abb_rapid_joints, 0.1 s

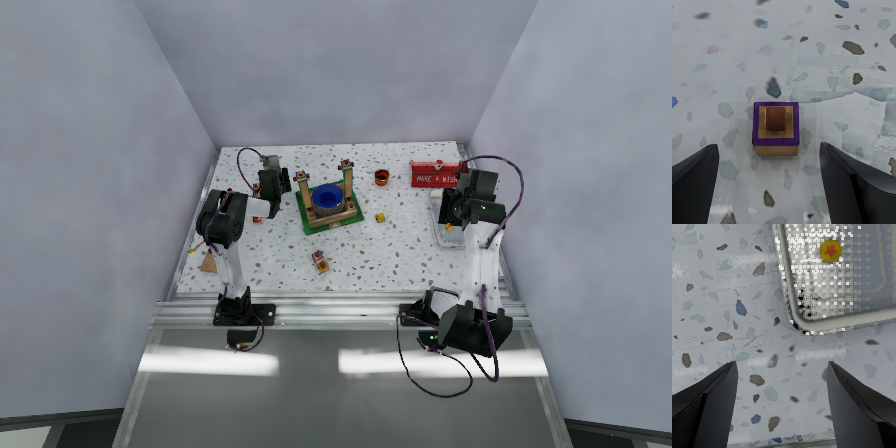R joints -15 58 62 -55 -5 -6, 243 -356 204, 63 -9 -77, -13 -99 1, 51. L joints -13 117 58 39 -19 -5, 524 242 60, 94 12 -31, 12 -99 -2, 57. Camera -208 -47 932, 51 5 -86, 1 -100 -5
T_ROB_R: MoveAbsJ [-15.1,58.0,62.4,-55.3,-4.7,-6.2], vmax, fine, tool0;
T_ROB_R: g_MoveTo 51.0;
T_ROB_L: MoveAbsJ [-12.5,117.1,57.8,38.9,-18.7,-4.5], vmax, fine, tool0;
T_ROB_L: g_MoveTo 57.0;

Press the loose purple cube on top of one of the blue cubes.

T_ROB_R: g_MoveTo 51.9;
T_ROB_L: MoveAbsJ [-12.2,119.7,59.0,44.9,-18.2,-2.8], vmax, fine, tool0;
T_ROB_L: g_MoveTo 57.7;
